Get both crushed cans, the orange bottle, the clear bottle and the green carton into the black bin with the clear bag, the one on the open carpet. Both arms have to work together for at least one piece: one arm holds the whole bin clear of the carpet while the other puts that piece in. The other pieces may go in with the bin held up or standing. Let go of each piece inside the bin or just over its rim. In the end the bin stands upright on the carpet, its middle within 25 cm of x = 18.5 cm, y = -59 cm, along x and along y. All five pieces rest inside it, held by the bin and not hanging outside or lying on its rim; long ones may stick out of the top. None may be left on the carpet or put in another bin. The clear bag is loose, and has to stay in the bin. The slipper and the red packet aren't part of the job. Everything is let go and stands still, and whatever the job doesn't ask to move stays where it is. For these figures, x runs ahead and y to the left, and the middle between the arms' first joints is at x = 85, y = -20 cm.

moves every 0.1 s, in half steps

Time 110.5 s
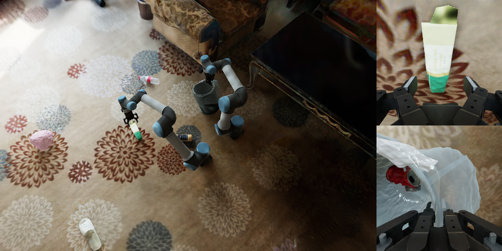C562 R551999628525594477568500574007 L366999546523588460586501552072

R476502494 L484516529
R487502496 L492512517
R491502498 L499510510
R496504499 L500508506
R496504499 L502506504
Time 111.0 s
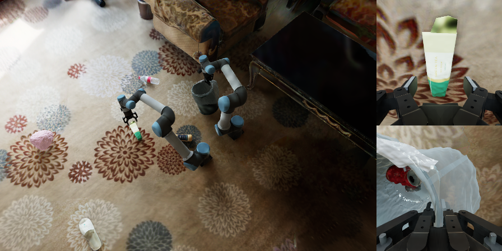C562 R549999628525594477568500573007 L365999549523588459586501551072

R499504499 L502506504
L503504503
hold
hold
hold
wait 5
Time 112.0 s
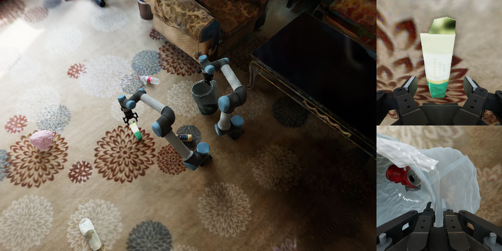C562 R549999628525594476568500573007 L365999549524588459586501550072

hold
hold
L490512505500500500513
L482528508500500500513
L487570499500500500513
L495612485500500500513
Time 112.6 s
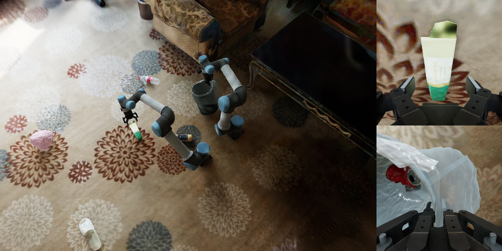C562 R549999628525594476568500573007 L364999550523588459586501550078

L502618477500500500507
L507614471
L508584477
L506556481
L504534487
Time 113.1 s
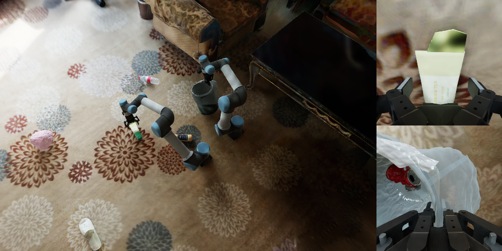C562 R549999628525594476568500573007 L365999547523588459587501550085

L501522490
L500514492
L500510494
L500508494
L500506497
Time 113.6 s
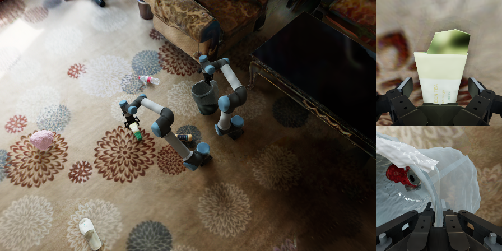C562 R549999628525594476568500573007 L365999546523588459586501550085

hold
hold
hold
hold
hold
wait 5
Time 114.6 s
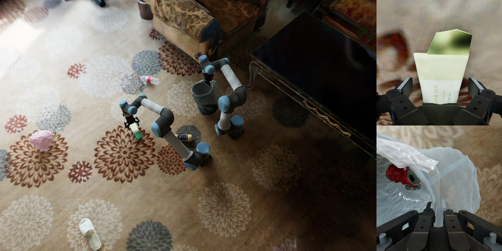C562 R549999628525594476568500573007 L365999546524588459586500550085

L499498501500500500460
L499498501500500500460
L500498500500500500460
L500498500
L500500500500500500460
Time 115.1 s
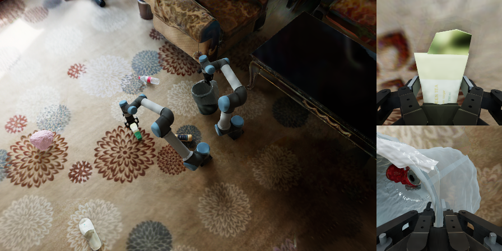C562 R549999628525594476568500573007 L365999546523588459586501550061

L500500500500500500460
L500500500500500500460
L500500500500500500460
L500500500500500500460
hold
L500486500
L500474500
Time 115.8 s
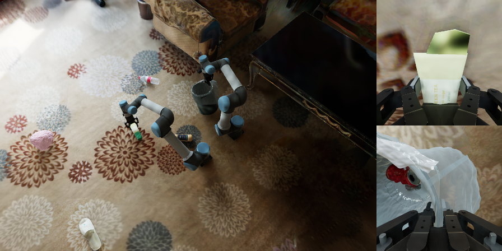C562 R549999628525594476568500573007 L365999546524588459586500550058

L504432501
L506394503503500500490
L526352516508502497490
L549324529517504494490
L589322551526508489490
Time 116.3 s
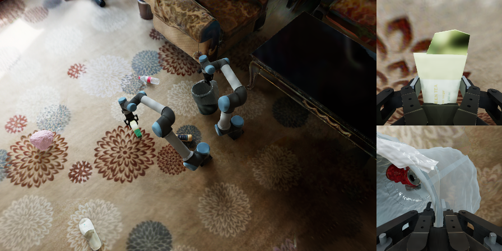C562 R549999628525594476568500573007 L367999547525589461587498550058

L619328569535512486490
L646342583543516483490
L664354591547518481490
L674362595550520481490
L680366597552520482490
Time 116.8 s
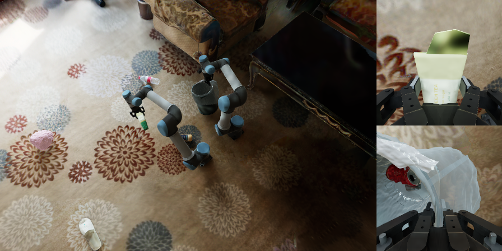C562 R549999628525594476568500573007 L386999558530592476589482542058

L682368597552520482490
L682370597553520484490
L682370597553520484490
L682370597555520485490
L682370597553520486490
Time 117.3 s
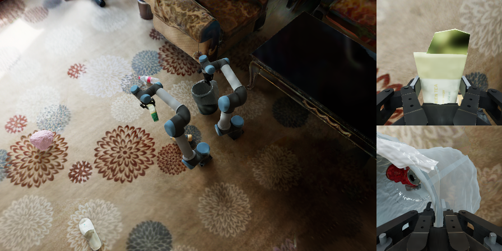C562 R549999628525594476568500573007 L415999574538593500590463524058

L682370597555518488490
L682370597555518488490
L682370597556518489490
L684370596555518491490
L684368596556518492490
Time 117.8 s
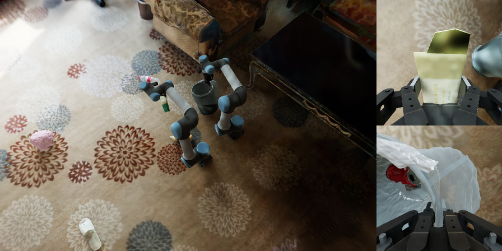C562 R549999628525594476568500573007 L441999589544587522589454504058

L682368594555518493490
L682368594556516495490
L685372594556516495490
L685374594558516496490
L689382595558516496490
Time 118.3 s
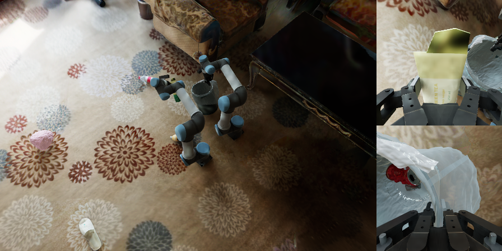C562 R549999628525594476568500573007 L468986604549576542587454483058

L694390597559514497490
L700412599559514497490
L705430602558512499490
L703484586555512499490
L698532571550510499490
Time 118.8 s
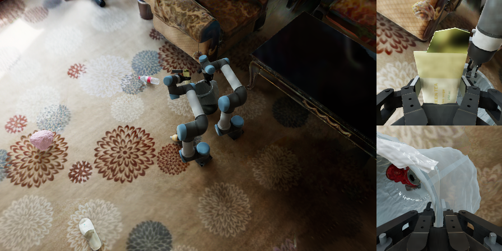C562 R549999628525594476568500573007 L497975620552561560585462465058

L663584536537508498490
L630622506525504499490
L593632485514502499490
L566630476507502501490
L544606475
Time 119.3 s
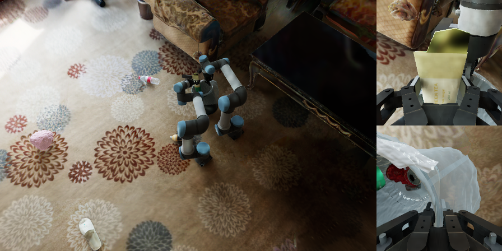C562 R549999628525594476568500573007 L516990622554552566584467458058

L530582479
L519556485
L511534491
L507520495
L506512497
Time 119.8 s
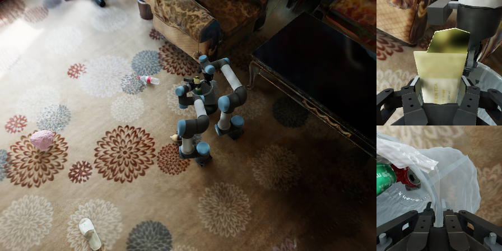C562 R549999628525594476568500573007 L518998620554552566584467457058

L503508497
L503506497
L501506499
L501504499
hold
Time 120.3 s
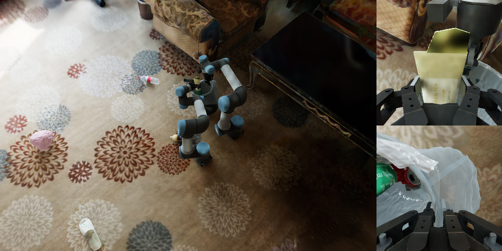C562 R549999628525594476568500573007 L518999620554553566584467457058

hold
hold
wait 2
L500498500501500499527
L500498500501500499527
L500498500501500499527
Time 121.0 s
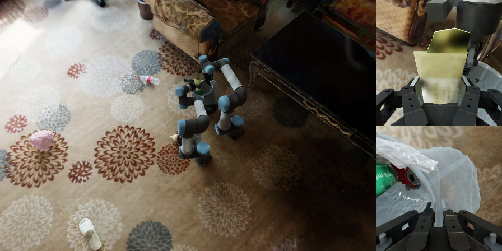C562 R549999628525594476568500573007 L519999620554552566584467457058

L500498500500500500527
L491490492500500500527
L485482484500498500514
L463456455499498499500
L445432430497498497500
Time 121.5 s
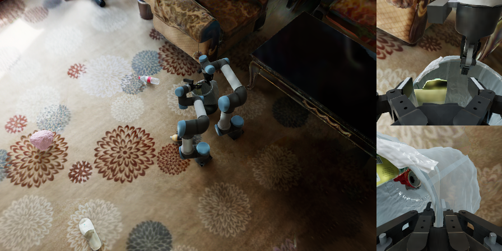C562 R549999628525594476568500573007 L517997618554552566584466458085

L425448390480490490500
L411470361464484480500
L414514348446474473500
L420556345435466467500
L430586346429460465500
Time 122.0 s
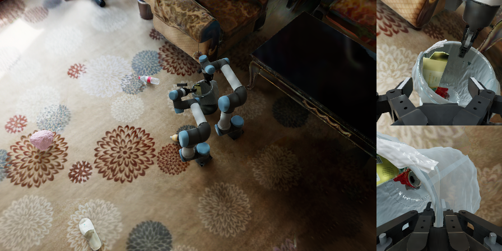C562 R549999628525594476568500573007 L505996599554559560583451474085

L436604351425458464500
L440612352424454465500
L441616354422452466500
L441618354421450468500
L441620354421448471500
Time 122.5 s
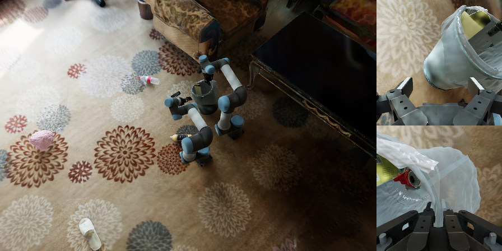C562 R549999628525594476568500573007 L497999580553570548575435512085

L441620354421446474500
L441620354421446476500
L441620354421444479500
L441620354421442482500
L443620352422440485500
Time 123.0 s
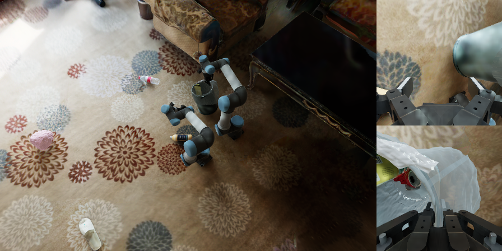C562 R549999628525594476568500573007 L487999556552580530554443561085

L443622352422440488500
L443622352422438491500
L441622354423438492500
L445616359426440495500
L448610365431442499500
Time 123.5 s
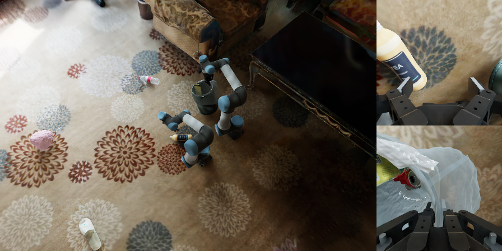C562 R549999628525594476568500573007 L478999535549586512527472592085

L454596382439450501500
L462584397446456502500
L470564421460466502500
L478548441469476501500
L486530462480484501500
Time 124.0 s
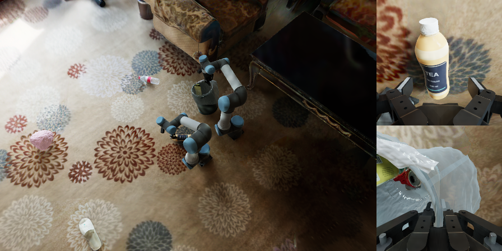C562 R549999628525594476568500573007 L473999521547588500506496600085

L492518476489490500500
L495510485494494500500
L497504492
L497502494
L498500496
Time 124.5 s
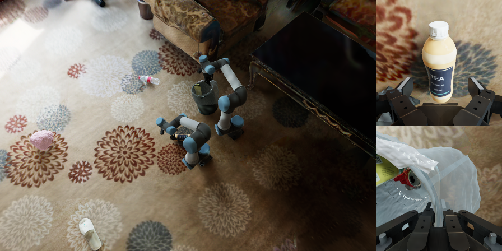C562 R549999628525594476568500573007 L472999519547588499503500600085

hold
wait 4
L503516500500498500500
L503530500500494500500
L516566501
L527598500
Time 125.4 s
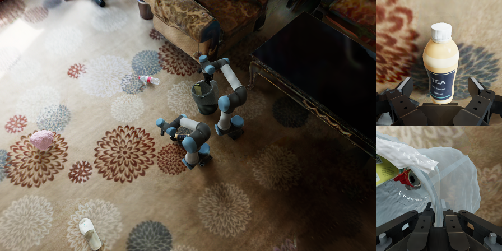C562 R549999628525594476568500573007 L472999518547588499501500600085

L530600500
L531594502
L523566502
L516542504
L509522502
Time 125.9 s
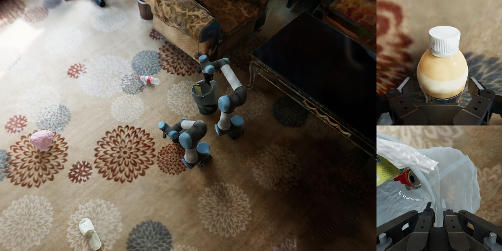C562 R549999628525594476568500573007 L476999518547588500500500600085

L506510503
L503506503
L502502504
L502502504
hold
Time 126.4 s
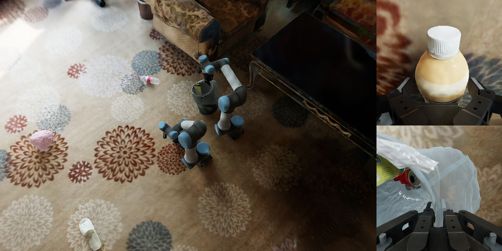C562 R549999628525594476568500573007 L476999518547588500500500600085

hold
hold
hold
L500498500500500500460
L500498500500500500460
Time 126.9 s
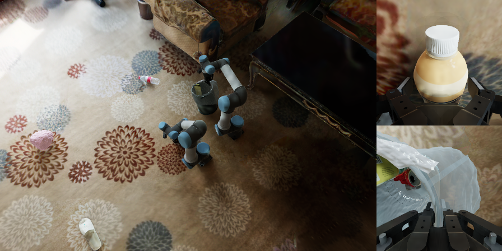C562 R549999628525594476568500573007 L477999518547588500500500600085

L500498500500500500460
hold
L500498500500500500460
L499498501500500500460
L499498501500500500460
